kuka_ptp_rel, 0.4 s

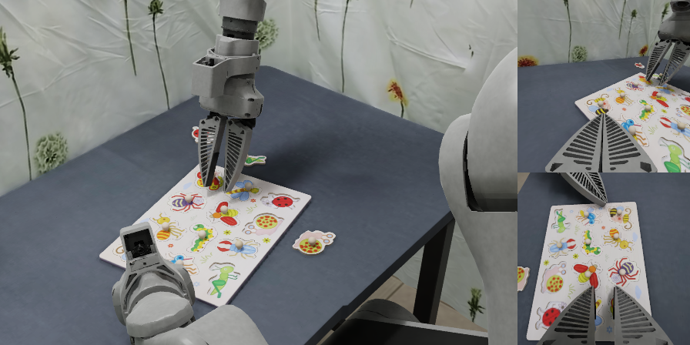R joints 1 -25 -78 -68 10 -27 77, 545 2 38, -13 37 -92, 98 21 -6, 31. L joints 98 25 -16 -123 -19 36 -35, 494 210 22, 73 -50 -46, -51 -85 12, 0. Camera -161 705 752, 54 -61 -57, -75 -66 0

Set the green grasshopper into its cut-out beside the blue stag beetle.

R: PTP_REL {A1 13.19, A2 2.78, A3 -23.86, A4 15.04, A5 5.96, A6 31.10, A7 -0.01}
R: GRIP(31.8)
